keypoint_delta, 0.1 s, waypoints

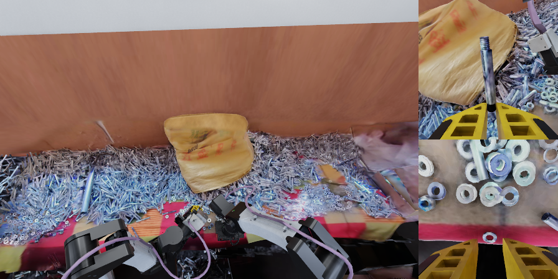R 70 852 281, -12 99 9, 99 11 11, 24. L -37 764 346, 49 14 86, 76 42 -50, 8. Camera 1189, 1 73 69, 100 -1 0

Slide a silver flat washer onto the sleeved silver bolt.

R500500500495498503504499505 L498502500497499502509505495
